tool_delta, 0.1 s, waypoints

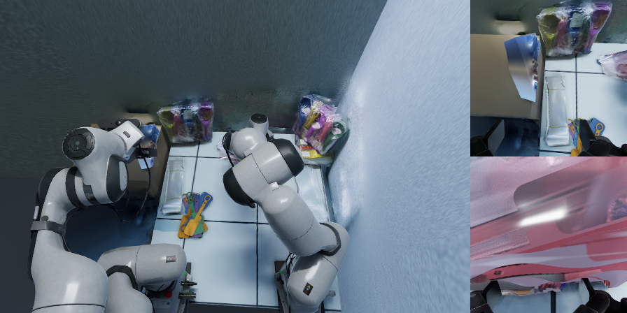R 88 1146 682, 0 100 0, 100 0 -5, 90. L -342 739 475, -2 87 49, 100 2 1, 90. Camera 1143, -1 85 53, 100 1 0

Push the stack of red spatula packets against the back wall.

R526507492500500501500 L500500500
